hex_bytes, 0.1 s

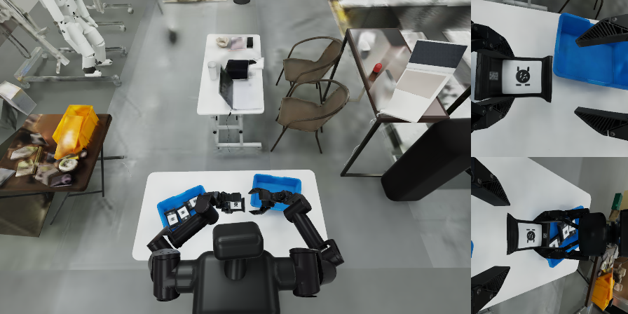R 44 1345 548, -76 64 13, -1 -21 98, 96. L -54 1387 553, 34 92 20, 2 20 -98, 62. Camera 1574, -2 84 54, 100 2 0

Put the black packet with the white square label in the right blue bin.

80B8038B97EB7E57F610A800800800800800800970
